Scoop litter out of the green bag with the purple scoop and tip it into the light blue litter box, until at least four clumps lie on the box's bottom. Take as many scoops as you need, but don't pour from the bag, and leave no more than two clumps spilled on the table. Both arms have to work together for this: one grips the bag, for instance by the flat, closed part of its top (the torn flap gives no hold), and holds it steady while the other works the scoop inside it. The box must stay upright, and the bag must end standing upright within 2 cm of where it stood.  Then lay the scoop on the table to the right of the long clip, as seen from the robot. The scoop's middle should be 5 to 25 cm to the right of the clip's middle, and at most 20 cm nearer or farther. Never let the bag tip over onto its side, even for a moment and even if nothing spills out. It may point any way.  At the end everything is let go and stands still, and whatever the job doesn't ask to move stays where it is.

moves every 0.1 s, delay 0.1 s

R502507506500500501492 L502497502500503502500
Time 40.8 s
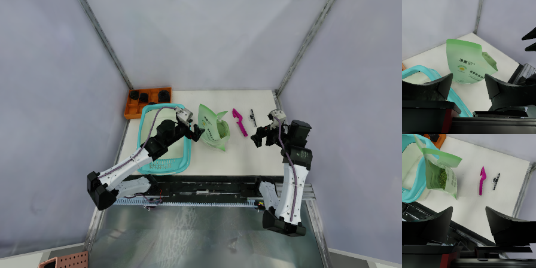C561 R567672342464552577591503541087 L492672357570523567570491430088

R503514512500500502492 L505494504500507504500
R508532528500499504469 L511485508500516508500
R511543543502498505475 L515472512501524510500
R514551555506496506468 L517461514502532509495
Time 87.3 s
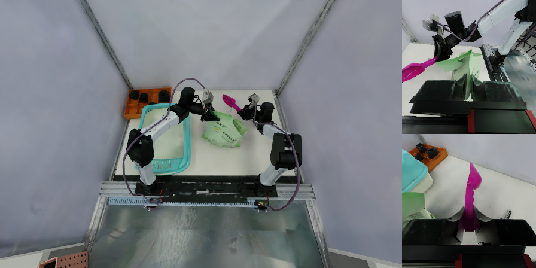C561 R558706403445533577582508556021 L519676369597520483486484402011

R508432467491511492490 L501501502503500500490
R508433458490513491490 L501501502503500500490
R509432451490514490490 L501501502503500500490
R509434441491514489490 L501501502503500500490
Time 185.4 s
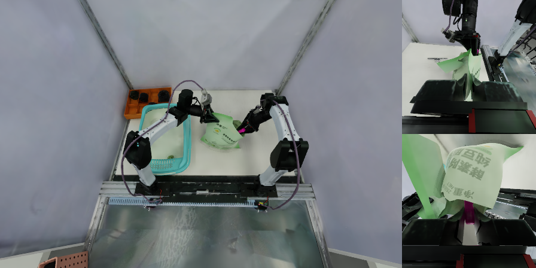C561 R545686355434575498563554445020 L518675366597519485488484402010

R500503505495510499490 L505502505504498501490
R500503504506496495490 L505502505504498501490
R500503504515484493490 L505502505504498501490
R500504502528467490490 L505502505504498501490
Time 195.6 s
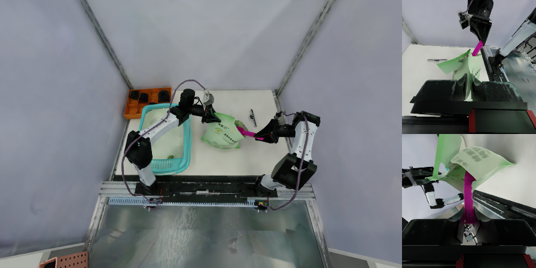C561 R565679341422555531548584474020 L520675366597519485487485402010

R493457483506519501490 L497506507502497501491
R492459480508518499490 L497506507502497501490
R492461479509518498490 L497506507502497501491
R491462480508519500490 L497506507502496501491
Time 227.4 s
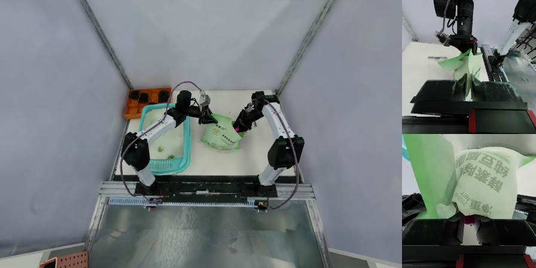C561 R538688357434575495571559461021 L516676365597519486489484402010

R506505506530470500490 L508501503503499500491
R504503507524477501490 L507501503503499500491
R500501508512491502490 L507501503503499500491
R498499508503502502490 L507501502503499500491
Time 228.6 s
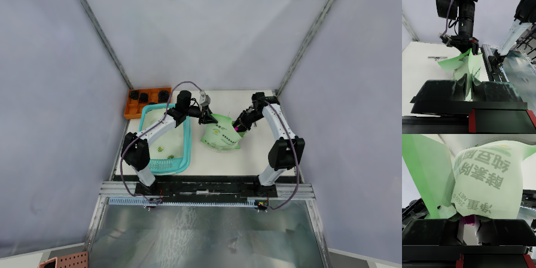C561 R536687357433574497562554443021 L516676365597519486489484402010

R499503510501504499490 L507501502504499500491
R500503509503502499490 L507501502504499500491
R500503509504501499490 L507501502504499500491
R500503509504501499490 L507501502503499500491
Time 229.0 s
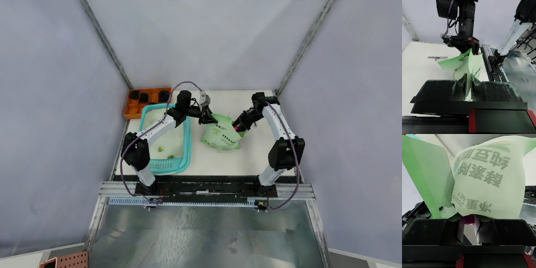C561 R536687358433574497559552438021 L516676365597519486489484402010

R500503509504501499490 L507501502504499500491
R500504508504501499490 L507501502504499500491
R500504508504500499490 L507501502504499500491
R500504508505500499490 L507501502504499500491
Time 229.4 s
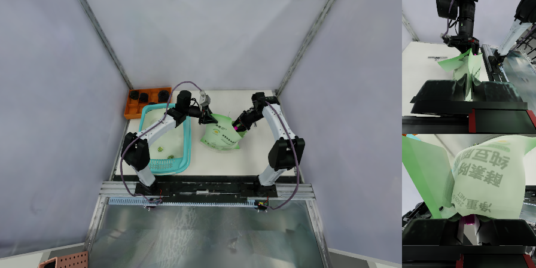C561 R536687358433574497559551438021 L516676365597519486489484402010

R500504508505500499490 L507501502504499500491
R500504508505500499490 L507501502504499500491
R500504509505500499490 L507501502504499500491
R501504508508497499490 L507501502504499500491
R501505507511493499490 L507501502503499500491
R502507506518486500490 L507501502504499500491
R503508505524480500490 L507501502504499500491
R504509504528476501490 L507501502504499500491
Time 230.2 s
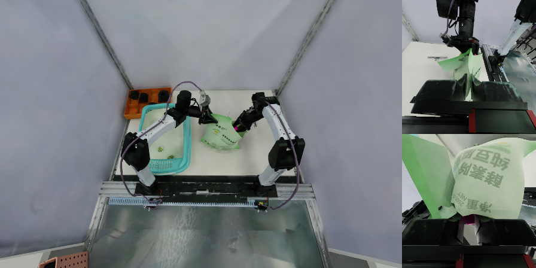C561 R536687357433574497562554443021 L516676365597519486489484402010

R504510504530474502490 L507501502503499500491
R501507506522483502490 L507501502504499500491
R497504509513492502490 L507501502504499500491
R493500513500505502490 L507501502504499500491
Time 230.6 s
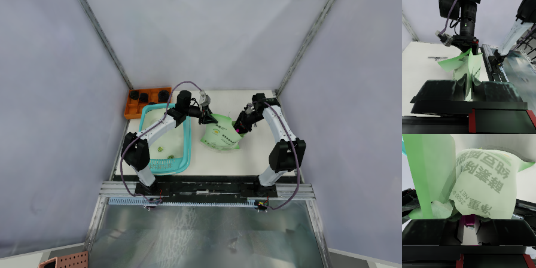C561 R538689355434575499570562464021 L516676365597519486489484402010

R490497515491514502490 L507501502503499500491
R488495516488518501490 L507501502504499500491
R488495518487518501490 L507501502504499500491
R491497516496509501490 L507501502504499500491
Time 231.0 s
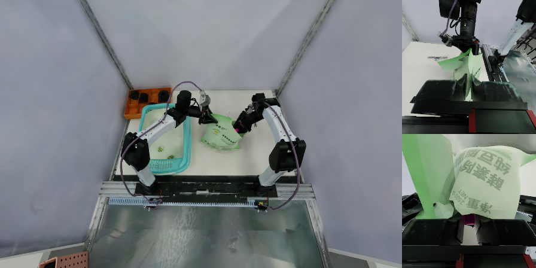C561 R536688356434575499566558452021 L516676365597519486489484402010

R494501514505500502490 L507501502503499500491
R497503511513492502490 L507501502504499500491
R499504510518486503490 L507501502504499500491
R503503509518487505490 L514498500504499503491
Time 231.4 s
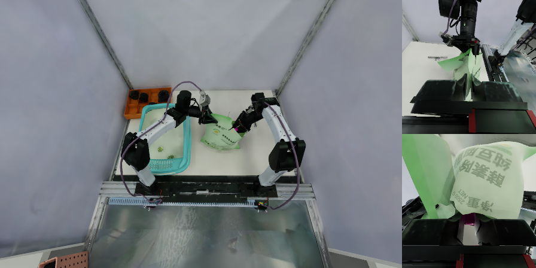C561 R536687356434575498565556448020 L516676365597519486489484402010

R507501508516490508490 L520496499505499505491
R515499506515493513490 L531492497506499510491
R521496504515495517490 L540489493507500513491
R524496501518494518490 L545489490508500515491
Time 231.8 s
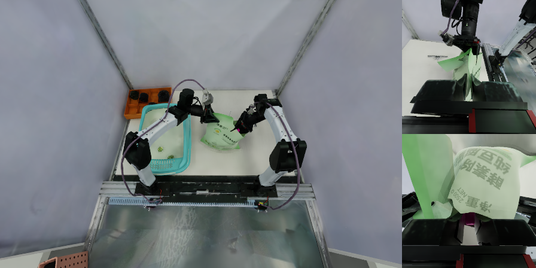C561 R539688355430571500564563456020 L519675366596524487491483402010

R525496498520492518490 L546490488509501515491
R520499494524487516490 L538494489509501512491
R516501491528484514490 L530497490508501510491
R511499492528484512490 L521500492507502506491
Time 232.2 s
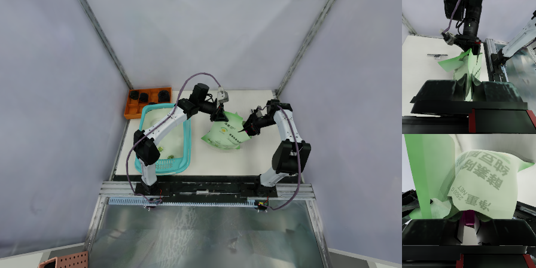C561 R548689353420560506555576466020 L530671364592538489494485401010

R508495494525486512490 L517502494507502504491
R508489498520490511490 L510503497506502501491
R510484501514494512490 L504504500505502498491
R513479501509498511490 L494506503503502495491
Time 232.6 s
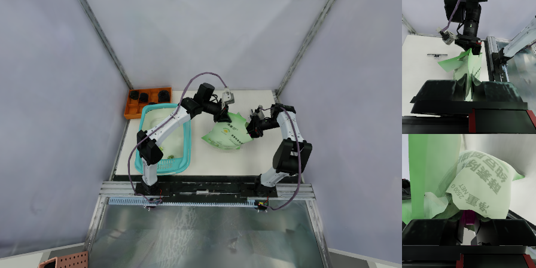C561 R552691351417556506555583487020 L533670362590542490495487401010

R515474499507501509490 L486508505502502492491
R517470497507505508490 L474512508500501490491
R516467496508507508490 L468514512498501488491
R515465492508511507490 L467515514497500488491
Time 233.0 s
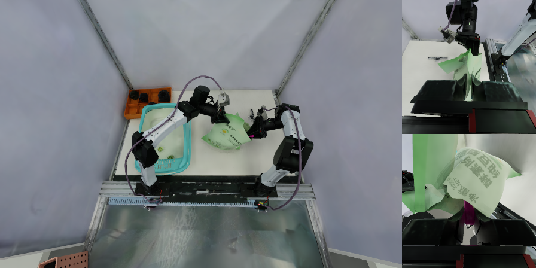C561 R557690350415553506552584486020 L529671361593534488491490401010

R514465487509513505490 L468516516497499488491
R514465482510516502490 L475514514497498491491
R510464479508517502490 L481512512498498494491
R507466479505518501490 L490508509499498497491
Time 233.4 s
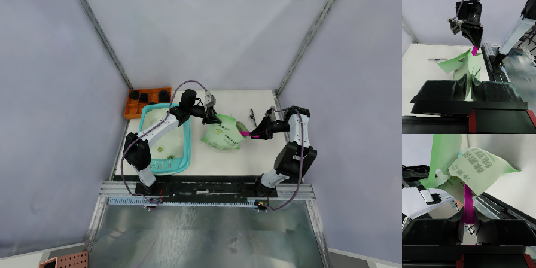C561 R562684346417552519549585483020 L520674363597522486488488401010

R505466482503519502490 L493507508
R501464484501519503490 L495506507
R499461485501520505490 L496506506
R495459485503520505490 L497506506
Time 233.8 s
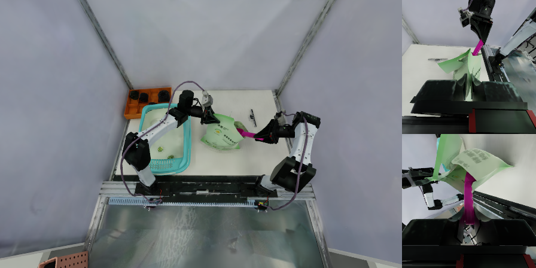C561 R564678340424557533551582476020 L519675364597519486488487402010

R493457483505520504490 L497506506
R492458481506520503490 L497506506
R492459480506520503490 L497506507
R491461481506522505490 L497506507501497501491
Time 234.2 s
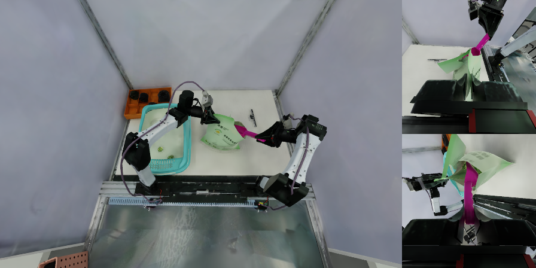C561 R563671335433558546548581467020 L519675364597519485488487402010

R489459483507522508490 L497506507501497501491
R485459483508524510490 L498505507501497501491
R482460483508524512490 L499505506501497502491
R479462481509525511490 L499505506501497502491
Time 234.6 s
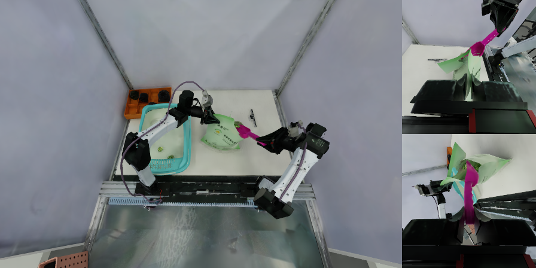C561 R561665329446558561539581457020 L519675364597519485488486402010

R478465480509525509490 L500505506501497502491
R479468479509526508490 L499505506501498502491
R480469480509526508490 L499505506
R485470483509524508490 L498505506
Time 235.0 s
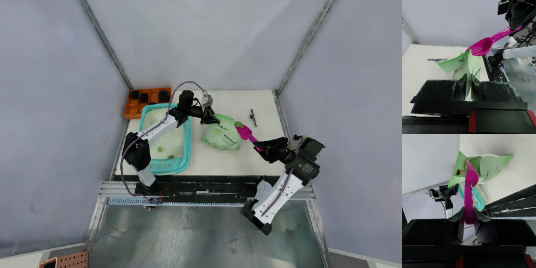C561 R555660321464555576524584451020 L519675364597519485488486402010

R485472484509521508490 L497505506501498501491
R486475487510514507490 L497506506
R489475492511510505490 L497506506
R491478496510504503490 L497506507501497501491
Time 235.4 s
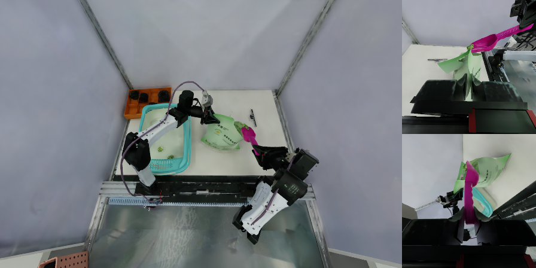C561 R552658317480553583506585447020 L519675364597519485488486402010

R491478499511500501490 L497506507501497501491
R490478500511497498490 L497506507501497501491
R489477500512496497490 L497506507501497501491
R489477499512495497490 L497506506
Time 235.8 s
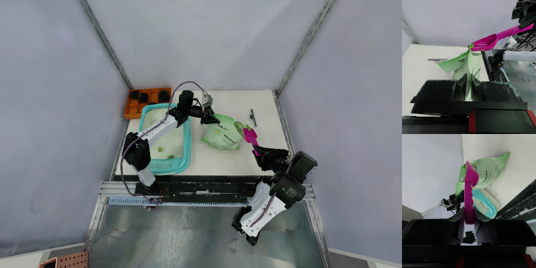C561 R553658316484553583499584446020 L519675364597519485488486402010

R488478499512495497490 L497506506
R489480499511495497490 L497505506
R490484500509495499490 L497506506
R491489500506495500490 L497505506
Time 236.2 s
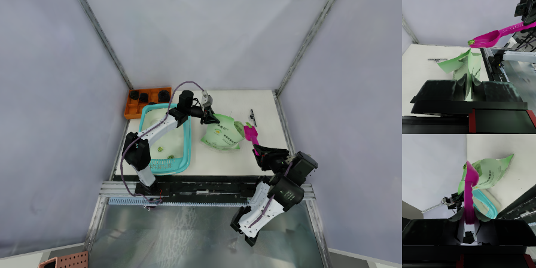C561 R552654316485549586503587451020 L519675364597519486488486402010

R494494501504496501490 L497505506
R496497500502497501490 L497505506
R498499500 L497505506
L497505506
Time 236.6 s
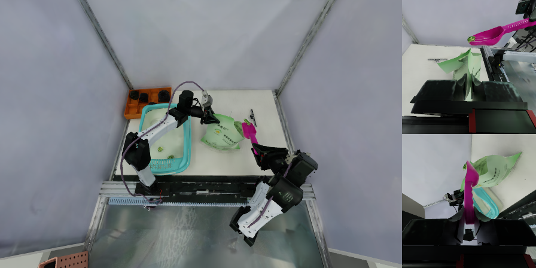C561 R550652316482544588504590456020 L519675364597519486488486402010

R500502500 L497505506
R500503500 L497505506
R501503500 L497506506
R500503500 L497505506
R501503500 L497505506
R501503500 L497506506
R501503500 L497505506
R501503500 L497505506
R501502500 L497506506
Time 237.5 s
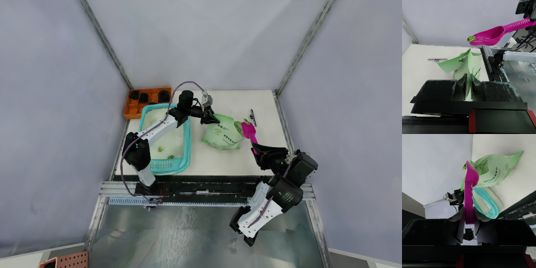C561 R550652316481544588504590456020 L519675364597519486488486402010

L497506506
L497505506
L497505506
R500502499500499499490 L498505506
R498503498501498499490 L497506506
R495505495503494498490 L497506506
R492504492506490496490 L497505506
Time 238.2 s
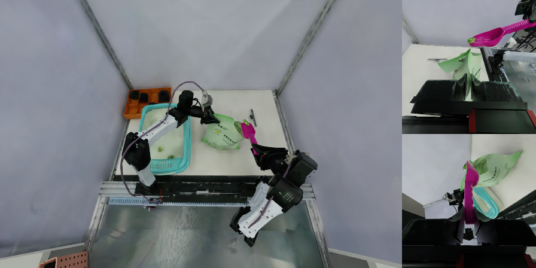C561 R549653316480544587504590456020 L519675364597519486488486402010

R490504489511484496490 L497505506
R489503489514482496490 L497506506
R489503491516478499490 L498506506
R490500495516478501490 L497505506
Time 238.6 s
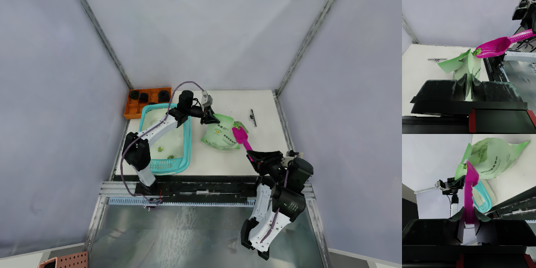C561 R545658310463539584517592464020 L519675364597519486488486402010

R488499501514476504490 L497505506
R486497505512476506490 L498505506
R482496511509478507490 L498506506
R477496514508478508490 L497505506
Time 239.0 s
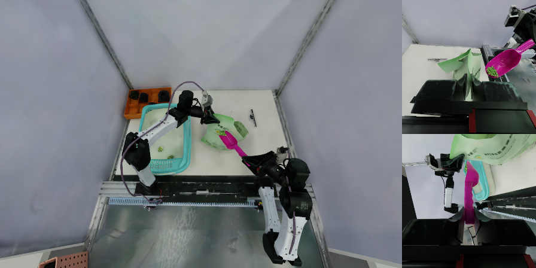C561 R540664306437532570524595478020 L519675364597519486488486402010

R469496520506481507490 L497505506
R459499521504479506490 L497505506
R446500522502481504490 L497505506
R445501538501494502490 L497505506
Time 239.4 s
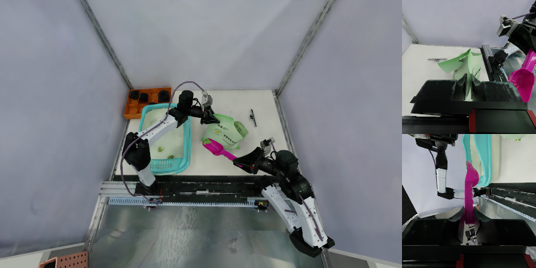C561 R530669306416530545527595487020 L519675364597519486488486402010

R441502544502503500490 L498505506
R436502537503503500490 L497506506
R436503534505506499490 L497505506
R437503532507508498490 L497505506
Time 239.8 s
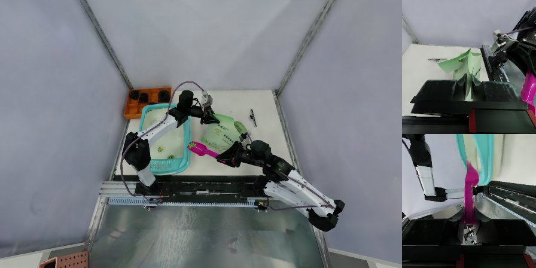C561 R512676313415539535536592486020 L519675364597519486488486402010

R438505530511509496490 L497505506
R439503528515508494490 L498505506
R439499527522506493490 L498505506
R440494528529503491490 L498506506
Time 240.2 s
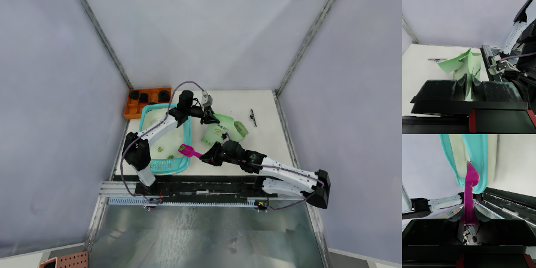C561 R494689318422552536552585489020 L519675364597519486488486402010

R445503528536499485490 L497505506
R449511529542495479490 L497505506
R460512532548488475490 L497505506
R471511536551483472490 L498506506
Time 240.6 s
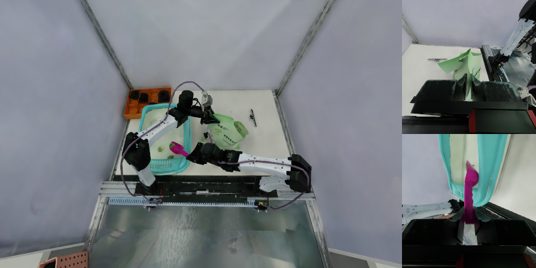C561 R477698322430556545568572516020 L519675364597519486488486402010

R485502534553477472490 L498505506
R492492531555472473490 L497505506
R497482525556469474490 L497505506
R499479521557467474490 L497505506
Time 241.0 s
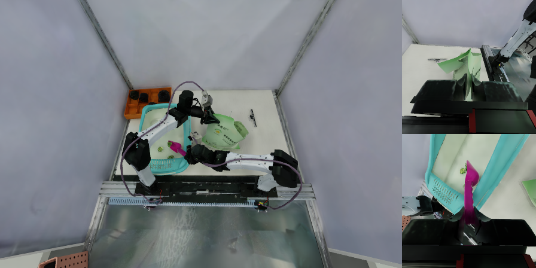C561 R475706329435557551574532559020 L519675364597519486488486402010

R500480517555466471490 L498506506
R501482514553464468490 L497505506
R500482512546465468490 L498505506
R497481510539465469490 L497505506
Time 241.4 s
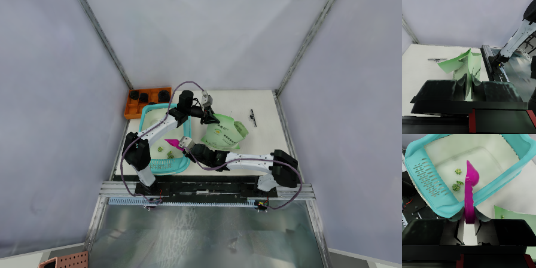C561 R477705334433552553550478584020 L519675364597519486488486402010

R495480509529472476490 L497505506
R494481508521478482490 L497505506
R496489507512487489490 L498505506
R498495506507493493490 L498505506
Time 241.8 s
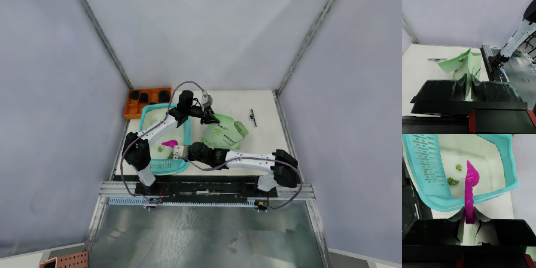C561 R477700336431554548517447583020 L519675364597519486488486402010

R497496505503497497490 L497505506
R496493505 L497505506
R495491505 L498505506
R495490506 L498506506
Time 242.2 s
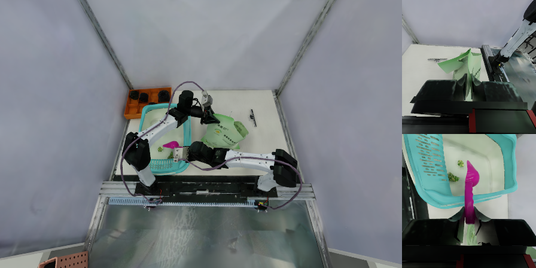C561 R478701336432557547509443582020 L519675364597519486488486402010

R495490505 L497505506
R497493503 L498505506
R499498501 L498506506
L497505506
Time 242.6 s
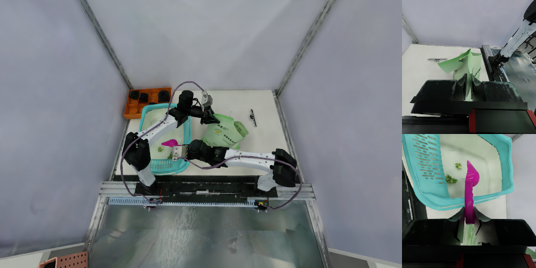C561 R476699338432555548510443581020 L519675364597519486488486402010

L497505506
L498505506
L498505506
R501499499496504503490 L498505506
R502498497493507507490 L497505506
R506495492483516517490 L498505506
R509491487474523525490 L497506506
R512487485466529533490 L497505506
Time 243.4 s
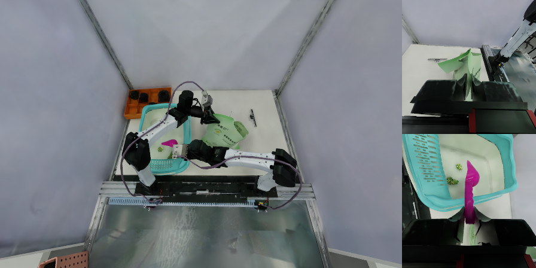C561 R477700337432556548518450585020 L519675364597519486488486402010

R515480484462533539490 L498505506
R513475485459534542490 L497505506
R513476486457533543490 L497505506
R514477487454531543490 L498505506
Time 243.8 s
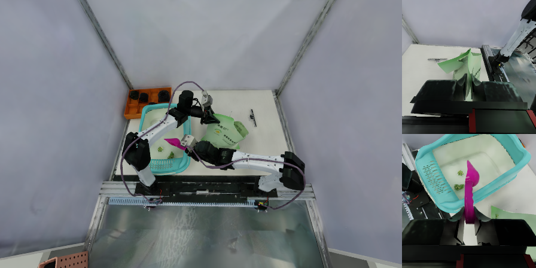C561 R480696332430550551553490584020 L519675364597519486488486402010

R516478489452530542490 L498505506
R520476491450528541490 L498505506
R522474492449527541490 L497505506
R530474491446523539490 L498505506
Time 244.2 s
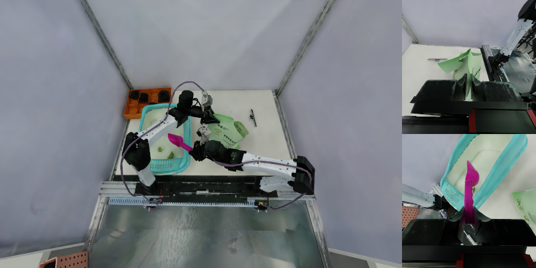C561 R483689328426542552567545559020 L519675364597519486488486402010

R536476489444520537490 L498505506
R550475488444516533490 L498505506
R560474485444512530490 L497505506
R570476479454507521490 L497505506
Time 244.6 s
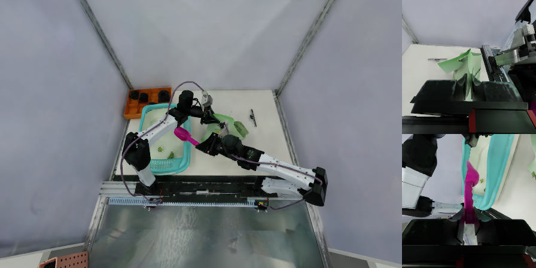C561 R494676329422535552549586514020 L519675364597519486488486402010

R575479472463503513490 L498505506
R573483463479499502490 L498505506
R571480459492498495490 L498505506
R566482455508498483490 L497505506
